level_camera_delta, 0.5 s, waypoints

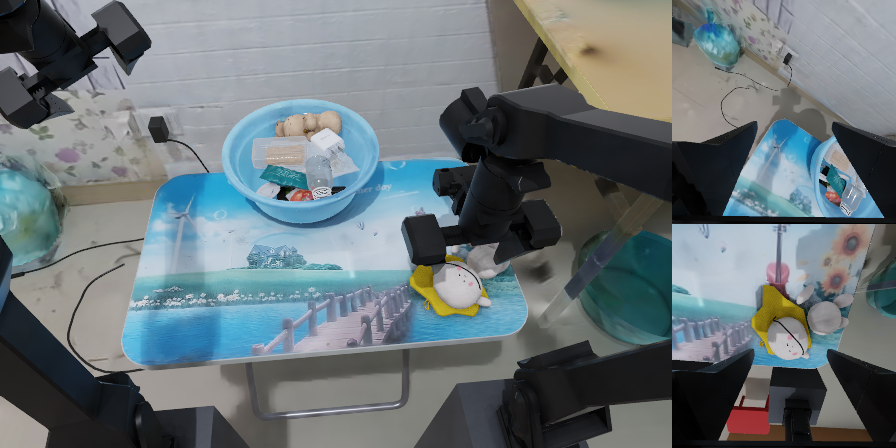R 175 497 316, 0 100 0, 99 0 16, 86. L -329 341 501, -14 83 54, 78 -25 58, 86. Camera 578, -1 79 61, 100 1 0

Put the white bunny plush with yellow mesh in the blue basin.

R499552500500499500500 L500500500500500500501
